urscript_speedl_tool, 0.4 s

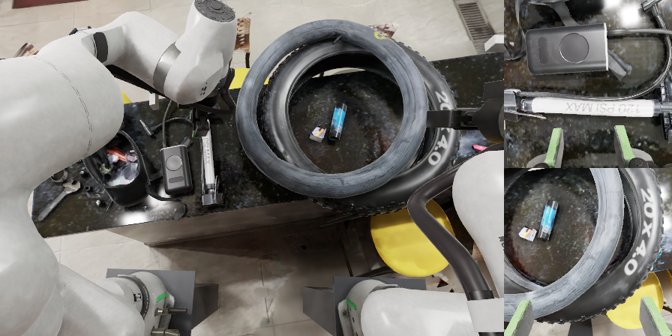R 358 527 272, 2 89 46, 100 -2 -1, 91. L -155 735 366, -26 96 -14, -19 9 98, 49. Camera 923, -2 95 32, 100 2 0

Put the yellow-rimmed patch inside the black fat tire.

speedl(in_tool([0.000, 0.000, 0.000, 0.00, 0.00, 0.00]), a=5) # right
rq_move(0) # right
speedl(in_tool([0.137, 0.004, 0.048, 0.03, -0.01, -0.21]), a=5) # left
rq_move(118) # left
